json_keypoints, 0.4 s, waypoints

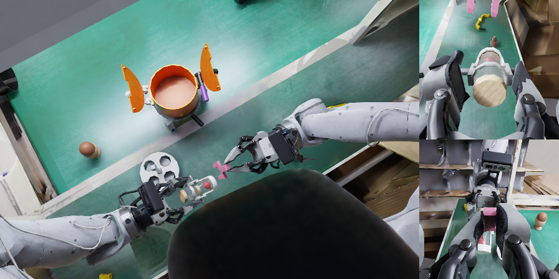R 253 -53 309, -10 98 15, 99 9 8, 13. L 236 50 223, 10 -99 -11, -99 -10 8, 51. Camera 192 19 1037, 18 -7 -98, -37 -93 0
{"right": {"points": [264.8, -171.0, 290.5, 236.5, -54.4, 307.4, 269.5, -51.6, 310.2]}, "left": {"points": [224.1, 168.2, 236.6, 200.2, 45.8, 226.1, 270.9, 53.2, 220.5]}}

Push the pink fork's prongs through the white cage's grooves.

{"right": {"points": [244.1, -142.5, 287.0, 228.5, -26.4, 314.7, 248.5, -25.5, 315.0]}, "left": {"points": [229.8, 161.3, 241.4, 205.8, 40.8, 233.0, 261.1, 42.5, 233.3]}}
